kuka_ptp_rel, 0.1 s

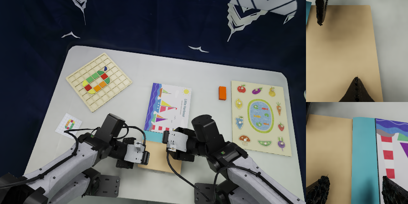R joints 34 57 19 -16 -25 -47, 160 -38 65, 21 65 -73, 98 -9 20, 59. L joints -23 61 13 -22 47 66, 99 52 40, -9 -76 -64, -99 13 -1, 0. Camera -13 22 793, 41 2 -91, 8 -100 1

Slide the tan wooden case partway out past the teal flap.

R: PTP_REL {A1 0.80, A2 0.61, A3 -0.84, A4 1.64, A5 0.44, A6 0.60}
R: GRIP(60.2)
L: GRIP(0.6)
